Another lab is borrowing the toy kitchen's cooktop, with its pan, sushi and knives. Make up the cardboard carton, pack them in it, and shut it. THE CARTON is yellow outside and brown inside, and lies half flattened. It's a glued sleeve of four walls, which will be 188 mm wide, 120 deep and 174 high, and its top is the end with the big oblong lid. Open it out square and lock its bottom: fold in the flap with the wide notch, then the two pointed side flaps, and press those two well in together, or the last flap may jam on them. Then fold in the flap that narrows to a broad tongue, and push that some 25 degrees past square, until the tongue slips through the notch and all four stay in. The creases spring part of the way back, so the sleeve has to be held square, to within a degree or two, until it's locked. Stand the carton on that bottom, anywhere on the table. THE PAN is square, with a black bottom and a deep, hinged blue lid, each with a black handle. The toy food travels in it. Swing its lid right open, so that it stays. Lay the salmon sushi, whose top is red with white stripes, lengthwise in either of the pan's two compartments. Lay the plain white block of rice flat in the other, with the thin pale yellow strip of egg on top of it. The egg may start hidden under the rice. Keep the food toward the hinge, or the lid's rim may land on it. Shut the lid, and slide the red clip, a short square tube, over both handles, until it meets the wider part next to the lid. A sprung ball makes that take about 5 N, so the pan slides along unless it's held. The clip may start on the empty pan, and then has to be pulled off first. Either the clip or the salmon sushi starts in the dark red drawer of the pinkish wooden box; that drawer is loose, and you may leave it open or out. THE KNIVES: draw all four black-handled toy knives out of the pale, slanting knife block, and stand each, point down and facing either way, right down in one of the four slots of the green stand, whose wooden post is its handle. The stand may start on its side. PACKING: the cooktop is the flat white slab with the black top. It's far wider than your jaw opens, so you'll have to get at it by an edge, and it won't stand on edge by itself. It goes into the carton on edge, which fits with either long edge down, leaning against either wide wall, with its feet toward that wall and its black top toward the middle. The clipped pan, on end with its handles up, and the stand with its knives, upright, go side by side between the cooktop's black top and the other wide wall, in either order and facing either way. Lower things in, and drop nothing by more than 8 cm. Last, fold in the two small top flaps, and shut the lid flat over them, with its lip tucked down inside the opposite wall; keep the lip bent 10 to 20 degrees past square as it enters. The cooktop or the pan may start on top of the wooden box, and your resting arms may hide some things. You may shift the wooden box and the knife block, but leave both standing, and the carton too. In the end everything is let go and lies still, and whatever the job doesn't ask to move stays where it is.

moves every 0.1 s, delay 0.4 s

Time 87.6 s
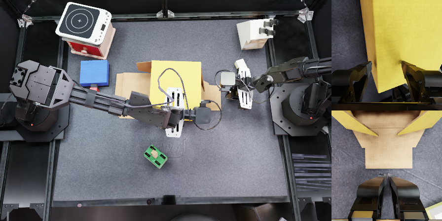C573 R553747337455589500496498400000 L511723320519589540501459591055

R499504502 L497519489498501504500
R498502502 L497519490498501504500
R499501501 L497520491499501504500
L497520490498501504500
L497520489498501504500
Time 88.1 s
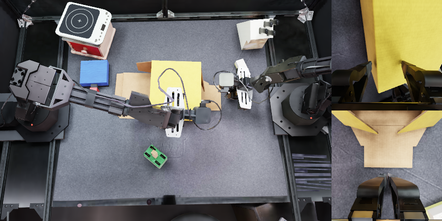C573 R553748337457590501497500400000 L511723320519589540501459591055

L497520489498501504500
R500504500 L497519493499502504500
R500507500 L497519495498501504500
R500510500 L497520498498501504500
R500510500 L498520501499501504500
R499509499 L498520501499501505500
